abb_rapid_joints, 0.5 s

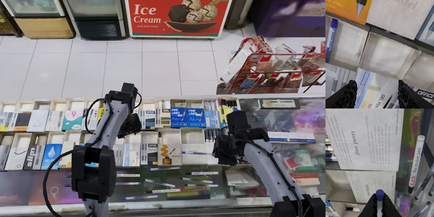R joints 4 90 62 -54 -13 99, 294 -172 97, 12 23 -96, -99 10 -10, 8. L joints -10 122 101 -71 0 -30, 394 161 79, -5 1 -100, 32 -95 -3, 44. Camera 40 48 934, 48 -3 -88, -4 -100 1
T_ROB_R: MoveAbsJ [3.7,89.6,62.1,-54.1,-13.0,98.8], vmax, fine, tool0;
T_ROB_R: g_MoveTo 7.7;
T_ROB_L: MoveAbsJ [-10.4,122.3,101.1,-71.3,-0.2,-29.7], vmax, fine, tool0;
T_ROB_L: g_MoveTo 43.7;

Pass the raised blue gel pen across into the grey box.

T_ROB_R: MoveAbsJ [14.3,99.4,71.5,-49.0,-11.1,107.6], vmax, fine, tool0;
T_ROB_R: g_MoveTo 0.0;
T_ROB_L: MoveAbsJ [-13.4,119.9,103.7,-74.2,-1.7,-46.8], vmax, fine, tool0;
T_ROB_L: g_MoveTo 44.1;
